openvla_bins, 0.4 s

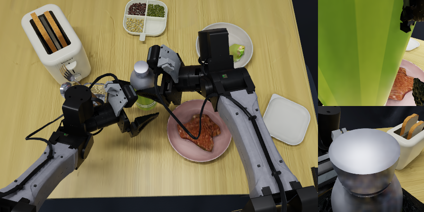R -36 -59 673, -92 1 40, 16 -91 38, 62. L -33 -14 748, 87 -31 38, 46 81 -38, 94. Camera 873, 0 -36 -93

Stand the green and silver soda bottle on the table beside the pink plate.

128 128 128 128 128 128 57 128 128 128 127 128 128 244
